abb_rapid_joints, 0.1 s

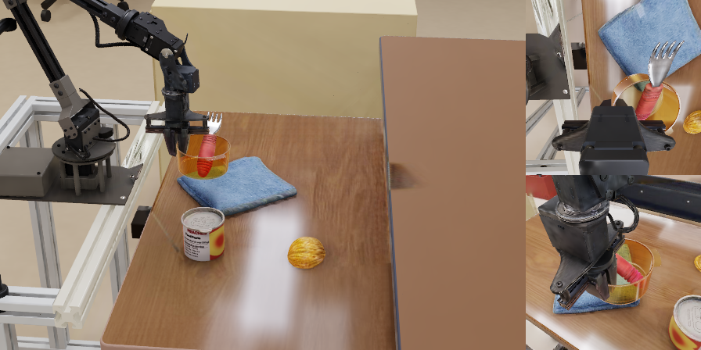R joints -14 -26 52 2 63 -102, 159 -35 114, 2 -1 -100, 100 -4 2, 5. Camera 362 -1241 748, -5 87 -49, 100 6 0
MoveAbsJ [-13.7,-25.7,51.7,1.7,63.2,-102.4], vmax, fine, tool0;
g_MoveTo 4.7;

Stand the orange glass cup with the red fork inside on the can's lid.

MoveAbsJ [-23.8,-22.0,49.3,1.9,62.8,-110.1], vmax, fine, tool0;
g_MoveTo 0.0;
